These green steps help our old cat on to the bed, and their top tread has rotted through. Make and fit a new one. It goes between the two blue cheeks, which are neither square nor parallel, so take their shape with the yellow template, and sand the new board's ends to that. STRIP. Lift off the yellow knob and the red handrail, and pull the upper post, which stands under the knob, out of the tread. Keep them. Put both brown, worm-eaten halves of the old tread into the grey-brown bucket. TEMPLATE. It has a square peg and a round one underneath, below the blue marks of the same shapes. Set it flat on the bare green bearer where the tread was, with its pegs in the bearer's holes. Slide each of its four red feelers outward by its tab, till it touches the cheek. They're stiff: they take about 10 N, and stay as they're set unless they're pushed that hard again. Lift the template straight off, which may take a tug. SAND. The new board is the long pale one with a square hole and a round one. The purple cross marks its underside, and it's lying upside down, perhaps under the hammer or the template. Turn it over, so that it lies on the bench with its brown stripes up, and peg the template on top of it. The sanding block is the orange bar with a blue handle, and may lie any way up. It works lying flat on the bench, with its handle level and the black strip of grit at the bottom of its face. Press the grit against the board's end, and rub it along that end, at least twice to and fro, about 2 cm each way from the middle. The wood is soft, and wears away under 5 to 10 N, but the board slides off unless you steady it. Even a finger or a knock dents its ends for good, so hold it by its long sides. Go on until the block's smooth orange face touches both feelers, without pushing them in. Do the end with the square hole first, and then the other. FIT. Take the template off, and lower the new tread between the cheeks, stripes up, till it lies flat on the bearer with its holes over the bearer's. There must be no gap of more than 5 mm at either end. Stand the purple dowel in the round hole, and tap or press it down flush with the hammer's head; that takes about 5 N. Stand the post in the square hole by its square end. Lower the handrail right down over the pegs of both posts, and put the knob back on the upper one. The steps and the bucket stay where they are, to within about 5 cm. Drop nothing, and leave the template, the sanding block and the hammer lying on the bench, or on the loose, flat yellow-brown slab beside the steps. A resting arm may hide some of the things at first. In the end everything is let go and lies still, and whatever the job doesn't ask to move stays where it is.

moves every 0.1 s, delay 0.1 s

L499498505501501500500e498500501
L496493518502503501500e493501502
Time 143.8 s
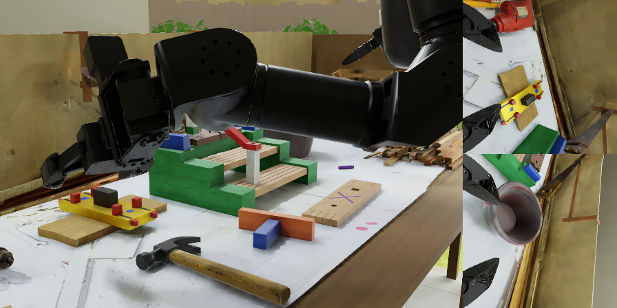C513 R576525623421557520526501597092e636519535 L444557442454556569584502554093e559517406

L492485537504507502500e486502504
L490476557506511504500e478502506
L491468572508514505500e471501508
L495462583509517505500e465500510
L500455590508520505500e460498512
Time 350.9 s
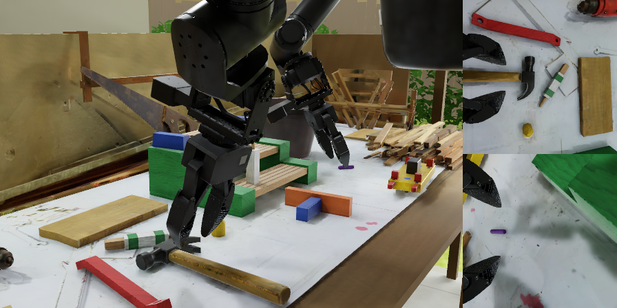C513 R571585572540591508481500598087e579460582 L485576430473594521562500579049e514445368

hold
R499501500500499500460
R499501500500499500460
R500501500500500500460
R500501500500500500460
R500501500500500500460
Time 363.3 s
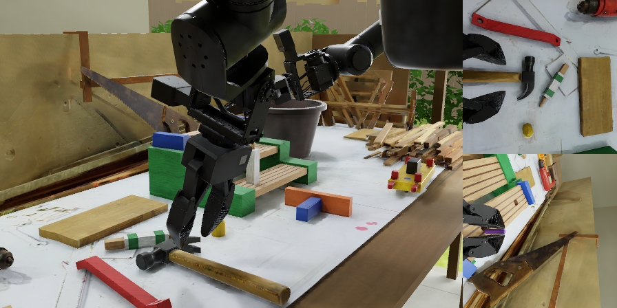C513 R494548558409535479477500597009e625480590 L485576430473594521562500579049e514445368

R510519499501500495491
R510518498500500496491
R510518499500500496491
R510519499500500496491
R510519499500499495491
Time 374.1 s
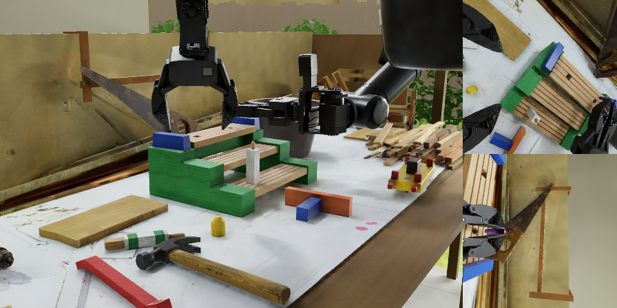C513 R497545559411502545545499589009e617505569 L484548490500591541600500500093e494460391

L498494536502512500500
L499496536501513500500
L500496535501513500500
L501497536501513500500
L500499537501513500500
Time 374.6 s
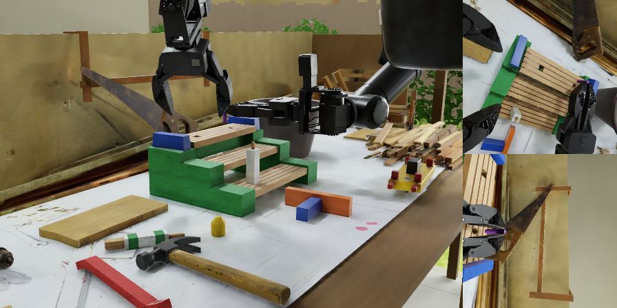C513 R497545559411502545545499589009e617505569 L483545508510590543597500476093e487464406

L501499536501513499500
L501502535501513499500
L500505533501512500500
L501506528500510500500
L500504521500507500500
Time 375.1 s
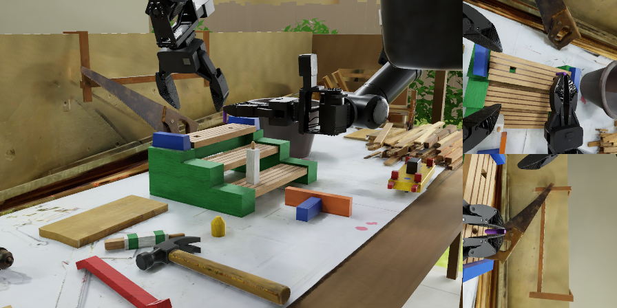C513 R497545559411502545545499589009e617505569 L484545526521589541589500455093e484465422

L500506516501506500500
L501509512500506500500
L502510509500505500500
L501508508500504500500
L500507505500503499500
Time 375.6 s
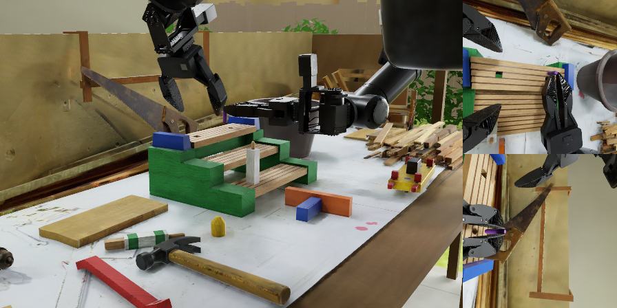C513 R497545559411502545545499589009e617505569 L485548533525588539584501445093e484466430

L501506505500503499500
L501505505
L502506505500502500500
L502506505500503500500
L501505502
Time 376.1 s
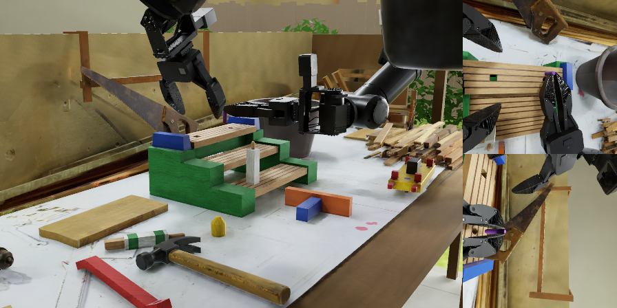C513 R497545559411502545545499589009e617505569 L485550536527588539581501442093e484466433

L501503500
hold
hold
hold
hold
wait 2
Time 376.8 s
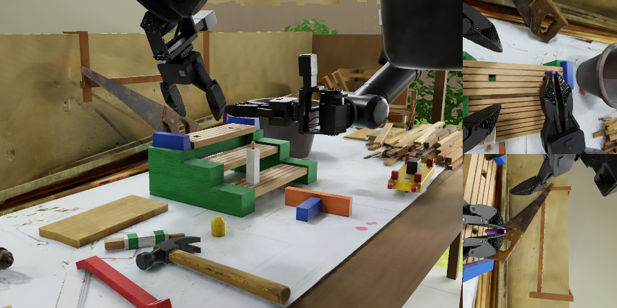C513 R497545559411502545545499589009e617505569 L485551536528588538581500441093e484467434

hold
L501508501
L502515501
L502517500
L501512500
L501509502
L501508502
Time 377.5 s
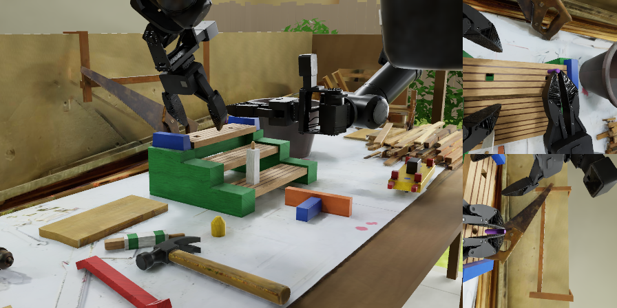C513 R497545559411502545545499589009e617505569 L486557537528588538580500440093e485470435

L501507502
L500507501
L501507501
L501507501
L501504501
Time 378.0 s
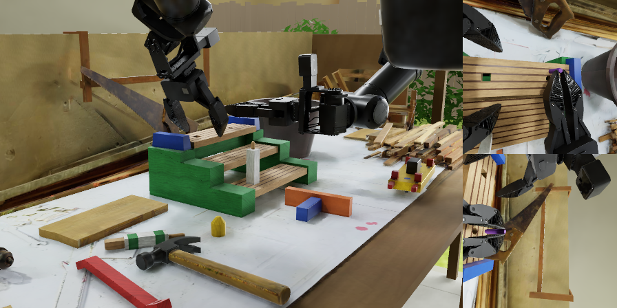C513 R497545559411502545545499589009e617505569 L486561538528588538580500440093e486471437

L500502501
hold
hold
hold
L499500500500500500463
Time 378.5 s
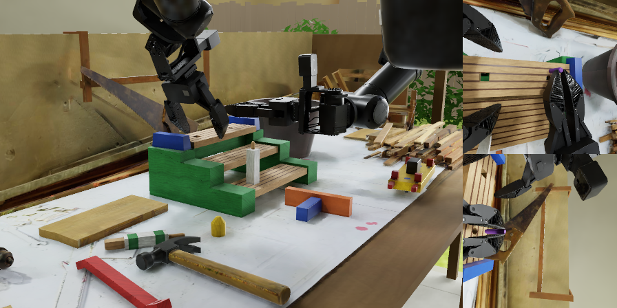C513 R497545559411502545545499589009e617505569 L487561538528588538580500440093e486472437

L499500500500500500463
L500500500500500500467
L500500500500500500483
L500500500500500500486
L500500500500500500486
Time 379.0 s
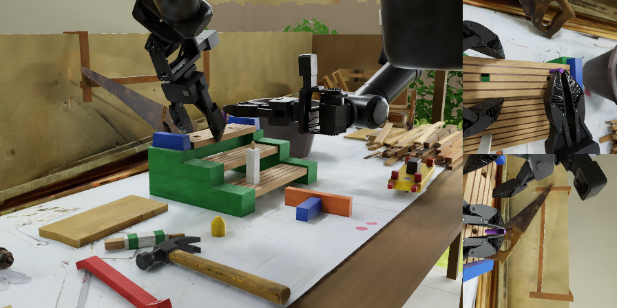C513 R497545559411502545545499589009e617505569 L486562538528588538580500441070e486472437

L500500500500500500486
L498500501
L495500502
L492500502
L491500502
L493500501
L496500500
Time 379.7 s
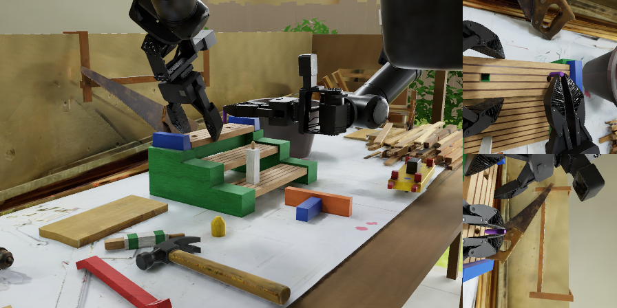C513 R497545559411502545545499589009e617505569 L485562539529588538580500440070e486472438

L497500500
L497500500
L497500500
L497500499
L498500499
hold
R500502500 L499500500500499500490
R501504499
R502504499 L499500499
R501503499
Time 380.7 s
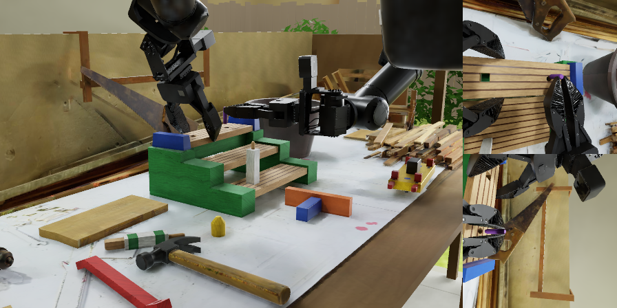C513 R497546559411502546546499589009e617505568 L484562539528588538580500441070e486472438

R501503499
R501504498 L500500500500499500490
R501503498
R501501499
hold
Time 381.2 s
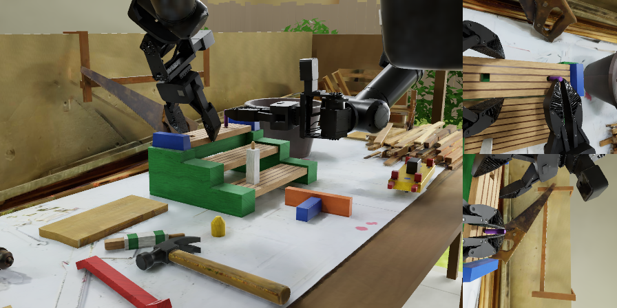C513 R497547558411502546546499589009e617506567 L484562539527588538581500441070e486472438

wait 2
R500500498
R499500497
R499501498
R499502499
R500504500
R500504499
R500504499
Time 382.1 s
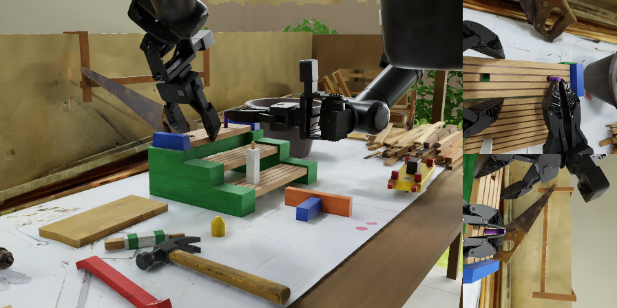C513 R497548558411502546546499589009e617506567 L484562539527588538581500442070e486472438

R500504500
R500503500
R500503499
R500502499
hold
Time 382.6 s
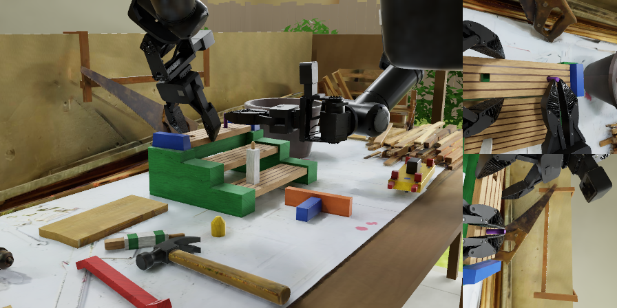C513 R497549558411502546546499589009e616507566 L484562539527588538581500442070e486472438

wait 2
R500503500
R500504500 L501500500
R501504500
R500504499
R500505499
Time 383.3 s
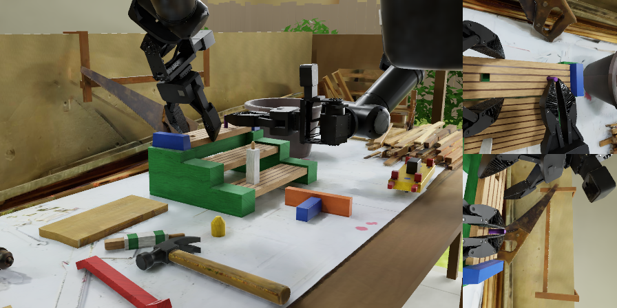C513 R497550558411502546546499589009e616507565 L484562539527588538581500442070e486472438

R500503500
R500503499
R500504499
R500503499
hold
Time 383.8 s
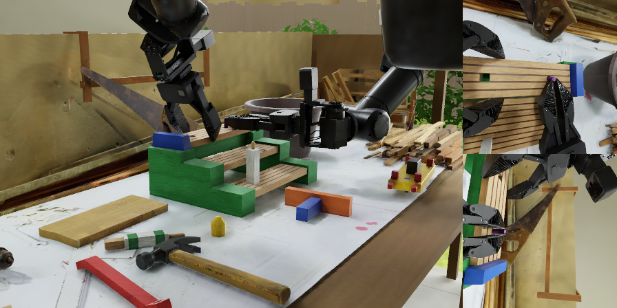C513 R497552558411502546546499589009e616508564 L484562539527588538581500442070e486472438

hold
hold
R500501499499500500515
R500500500499500500515
R500500500500500500513
R500499502500500500506
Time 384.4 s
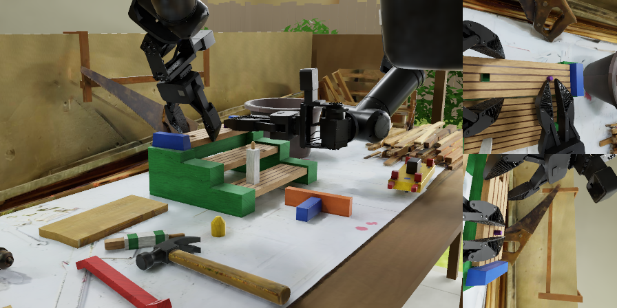C513 R497552557411502545545500589021e616508564 L484562539527588538581500442070e486472438

R500499502
hold
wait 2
R503495499
R506490497
R506490496
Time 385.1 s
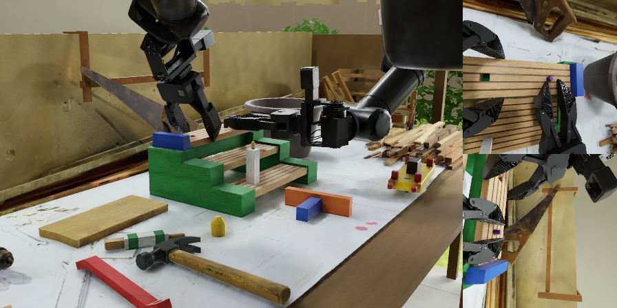C513 R498551557411503546546500589023e617507565 L484562539527588538581500442070e486472438

R506490498499496498500
R508490501498492495500
R509488504498491494500
R506490502498493496500
R506490503498493496500
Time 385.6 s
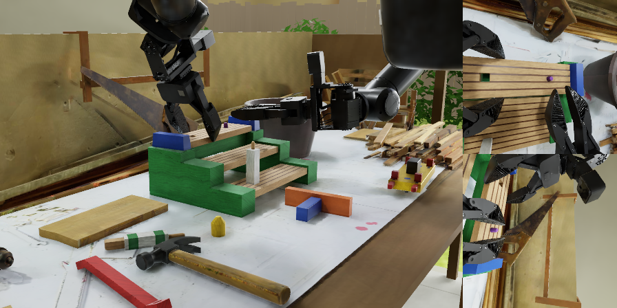C513 R502547557407510536536500593023e624500575 L484562539527588538581500442070e486472438

R508491505498491495500
R509489509499491495500
R506492507499494496500
R506492506499494495500
R507492506499491494500
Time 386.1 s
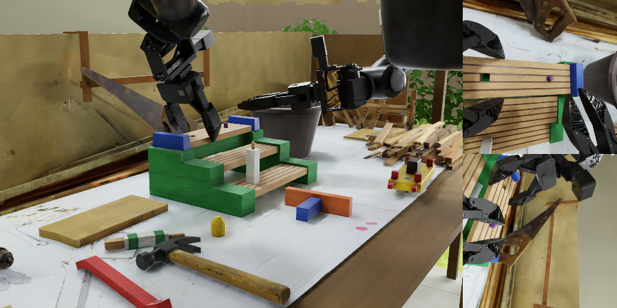C513 R505543559405519523523500597023e631489584 L484562539527588538581500442070e486472438

R508490511499491495500
R506492509500494496500
R506493508500493495500
R507492507499491494500
R507490513500492494500
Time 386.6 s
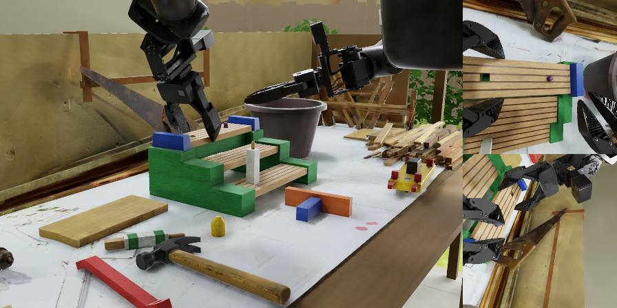C513 R509541562405530507507501600023e638478589 L484562539527588538581500442070e486472438

R504491509501494496500
R504491510501493497500
R506492509500491495500
R507491515501492494500
R503490510501494496500
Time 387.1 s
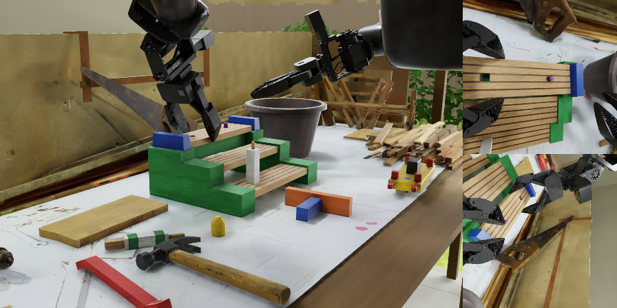C513 R513538567409540493492501600023e644468592 L484562539527588538581500442070e486472438

R504491510501494496500
R506492510501491495500
R506491515502491495500
R503492513502494496500
R503492511502494496500
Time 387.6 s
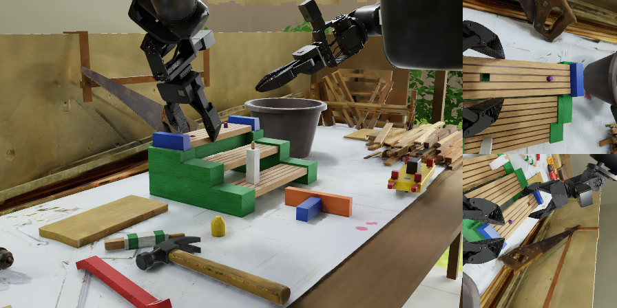C513 R517535572415549480477501597023e647460593 L484562539527588538581500442070e486472438

R505493511502492495500
R506491515503492495500
R504492513502494497500
R503493512502494497500
R506495512503492495500
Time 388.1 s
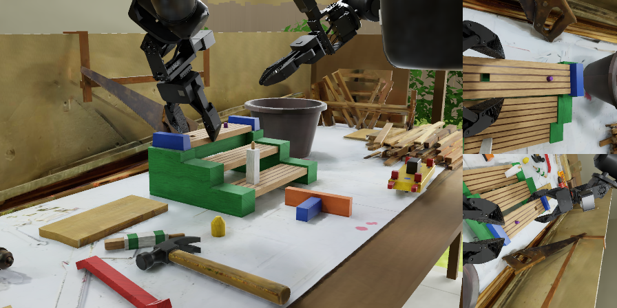C513 R520533575423557470464501593023e648457594 L484562539527588538581500442070e486472438

R504493513503492495500
R503493512503494496500
R502494509503494497500
R502495508502494497500
R502496508502495497500
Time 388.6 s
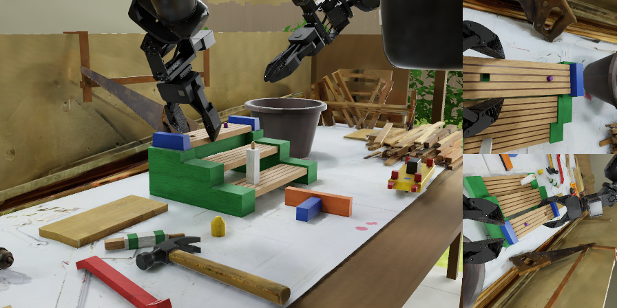C513 R524531580433564463453501588023e646455595 L484562539527588538581500442070e486472438

R502496508502495498500
R501496506502496498500
R501497506502497498500
R501497504502496499500
R501498505502497499500
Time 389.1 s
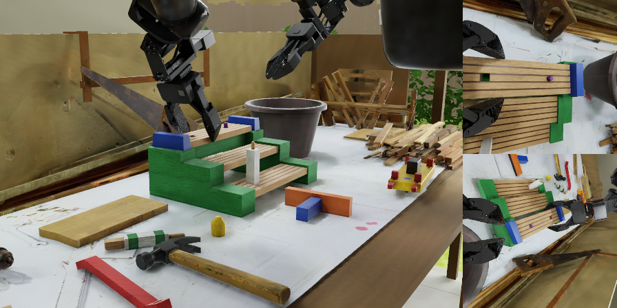C513 R525530583439569460446501584023e644454595 L484562539527588538581500442070e486472438

R501499504501497499500
R501499504501496498500
R501499505502497498500
R500498505502497499500
R501499504502497499500
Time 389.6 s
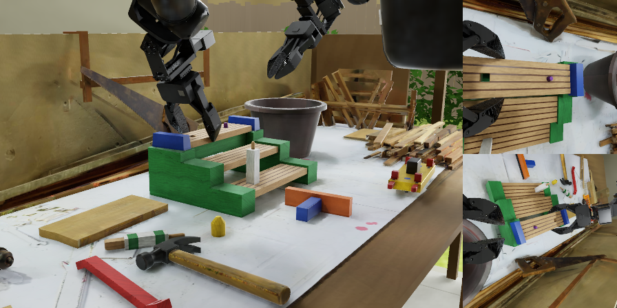C513 R527529585444571458441501581023e643454596 L484562539527588538581500442070e486472438

R501499504502497499500
R502499504501496498500
R501499505501496498500
R500500505502497499500
R500500502
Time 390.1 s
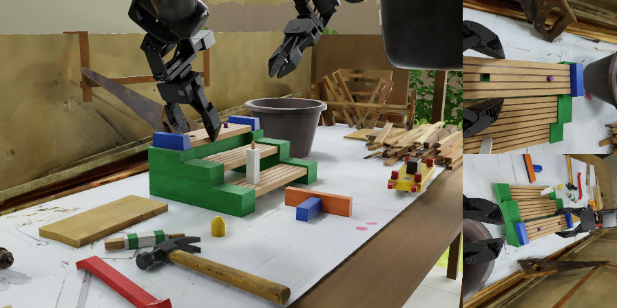C513 R528529587449574457436500577023e641453596 L484562539527588538581500442070e486472438

hold
hold
hold
L500500500500500500519
L500500500500500500519
